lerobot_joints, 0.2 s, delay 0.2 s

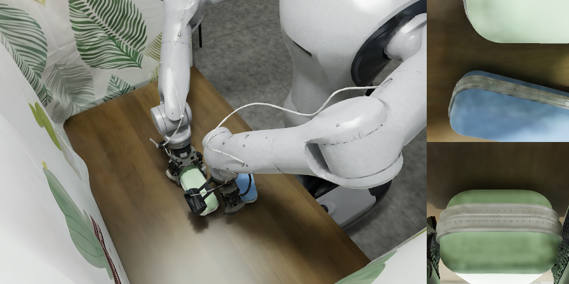R joints -4 -72 -30 -69 158 26 -31, 430 -26 17, 1 34 -94, -100 1 -1, 83. L joints -12 -76 44 -86 -66 40 -22, 375 95 52, -1 0 -100, -2 -100 0, 120. Camera 587 410 873, -28 -50 -82, -87 50 -1
{"right_j1.pos": -4.2, "right_j2.pos": -71.8, "right_j3.pos": -29.6, "right_j4.pos": -69.4, "right_j5.pos": 157.6, "right_j6.pos": 25.9, "right_j7.pos": -30.5, "right_grip.pos": 68, "left_j1.pos": -11.6, "left_j2.pos": -76.0, "left_j3.pos": 44.1, "left_j4.pos": -86.4, "left_j5.pos": -66.0, "left_j6.pos": 40.1, "left_j7.pos": -22.2, "left_grip.pos": 99}

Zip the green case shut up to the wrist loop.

{"right_j1.pos": -4.2, "right_j2.pos": -71.8, "right_j3.pos": -29.6, "right_j4.pos": -69.4, "right_j5.pos": 157.6, "right_j6.pos": 25.9, "right_j7.pos": -30.5, "right_grip.pos": 50, "left_j1.pos": -11.8, "left_j2.pos": -75.0, "left_j3.pos": 41.0, "left_j4.pos": -82.3, "left_j5.pos": -71.6, "left_j6.pos": 43.6, "left_j7.pos": -21.9, "left_grip.pos": 100}
